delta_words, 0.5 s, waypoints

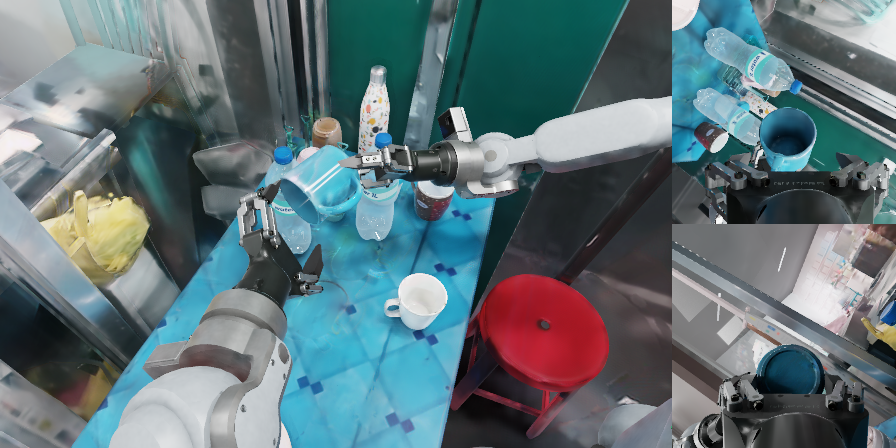R -3 438 451, -94 -19 -29, -31 85 44, 76. L -45 419 354, 18 28 94, -46 -82 33, 102. Camera 780, 0 78 63, 100 0 0

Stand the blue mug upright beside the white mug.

R up 1 tipaway 0 close 41 L right 11 down 25 away 63 tipnear 1 ccw 2 tipleft 1 close 1
